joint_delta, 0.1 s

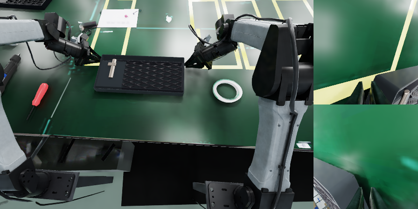R joints 4 140 110 -49 -45 22, 490 -160 22, 8 71 -70, -22 -67 -71, 10. L joints 5 135 101 -41 42 -22, 503 236 24, 24 -65 -72, 26 -67 69, 9. Camera 45 -69 521, 44 6 -90, 6 -100 -3

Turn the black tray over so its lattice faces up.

R526504490548444489499 L473508492514554498501
